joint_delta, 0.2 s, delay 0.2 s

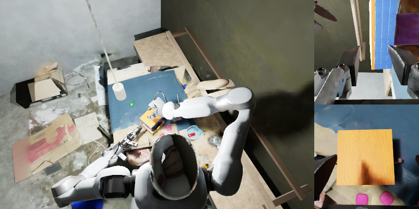R joints 45 67 -92 109 126 -21 34, 485 71 239, 42 35 -84, 70 -71 5, 98. L joints 66 -32 17 -91 58 -10 -47, 412 166 141, 71 -70 5, 3 -3 -100, 40. Camera -86 40 1342, 50 0 -87, -3 -100 -2

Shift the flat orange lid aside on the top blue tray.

R487494488487475515463492 L500501501500502498500501
